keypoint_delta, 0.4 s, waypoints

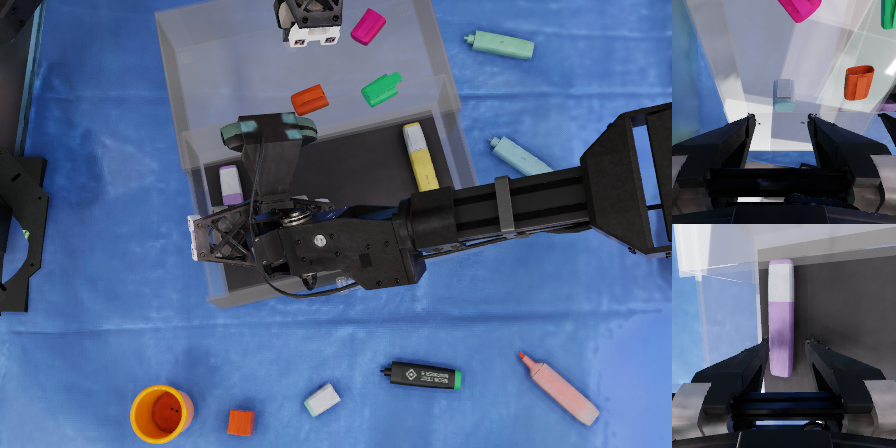R -128 747 183, -40 86 31, 91 35 21, 32. L -73 631 384, -27 96 -5, 22 1 -98, 47. Camera 782, -3 97 24, 100 3 0

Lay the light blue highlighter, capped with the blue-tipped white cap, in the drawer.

R499446497491495497497499504 L500500500501500496499500504
